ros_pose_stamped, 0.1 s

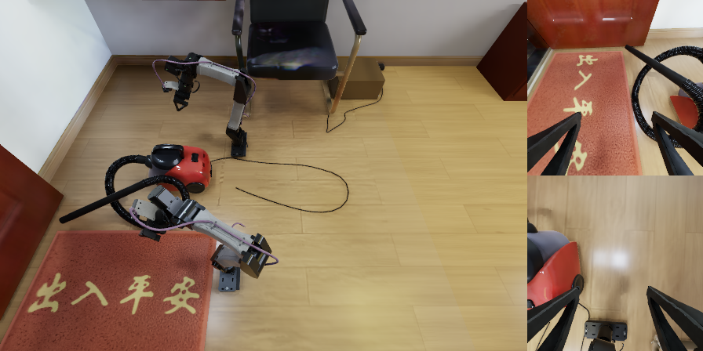R 273 -384 290, 45 5 -89, 5 -100 -3, 87. L 270 269 297, 82 -5 -58, -6 -100 1, 90. Camera -146 661 1146, 0 -57 -82, -100 0 0
right_pose: {position: {x: 0.2727, y: -0.3842, z: 0.2898}, orientation: {x: -0.973, y: -0.022, z: -0.229, w: 0.018}}
right_gripper: {position: 0.0868}
left_pose: {position: {x: 0.2699, y: 0.2695, z: 0.2968}, orientation: {x: 0.888, y: -0.024, z: 0.460, w: 0.017}}
left_gripper: {position: 0.0896}

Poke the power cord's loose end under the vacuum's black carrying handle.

right_pose: {position: {x: 0.2756, y: -0.3628, z: 0.2899}, orientation: {x: -0.948, y: -0.138, z: -0.280, w: 0.057}}
right_gripper: {position: 0.0787}
left_pose: {position: {x: 0.2598, y: 0.2066, z: 0.2841}, orientation: {x: 0.912, y: -0.016, z: 0.408, w: 0.040}}
